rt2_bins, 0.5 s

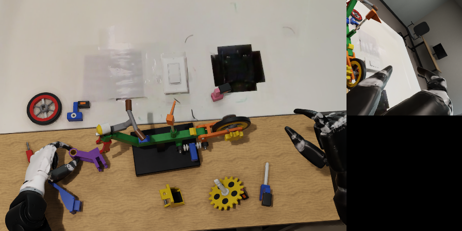R 400 -252 320, 68 72 -13, 48 -30 82, 36, tips 16 85 170, 14 136 190, 6 91 124, -8 97 116, -31 110 118. L 468 234 34, 27 -72 -64, 93 37 -3, 22, tips -12 97 163, -12 144 169, -3 110 116, 11 112 111, 35 114 109. Camera 139 15 1118, 35 -4 -94, -12 -99 0

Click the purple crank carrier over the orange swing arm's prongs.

0 116 169 116 122 108 146 110 128 125 129 128 132 128 128 128 128 128 128 128 128 128 128 128 127 141 147 120 110 255 128 128 128 128 128 128 128 128 128 128 128 128 128 128 128
